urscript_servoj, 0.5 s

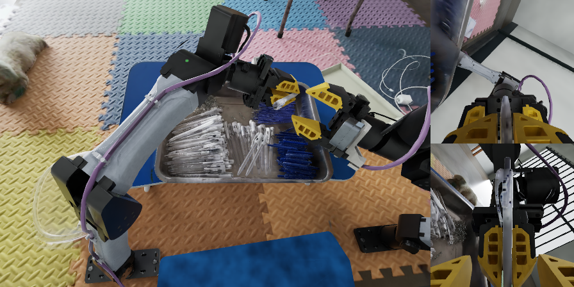R joints 55 74 60 17 -5 -60, 241 -33 164, 50 87 5, 41 -29 87, 47. L joints -39 114 120 -34 62 -93, 290 -29 145, -24 -95 -22, 41 -30 86, 7. Camera 20 170 474, 45 -8 -89, -9 -99 5
servoj([0.9520, 1.2972, 1.0510, 0.2937, -0.0938, -1.0431]) # right
rq_move(126) # right
servoj([-0.6890, 1.9844, 2.0883, -0.5919, 1.0820, -1.6213]) # left
rq_move(234) # left

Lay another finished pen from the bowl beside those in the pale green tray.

servoj([0.9612, 1.3395, 1.0853, 0.3129, -0.0865, -1.0374]) # right
rq_move(123) # right
rq_move(255) # left
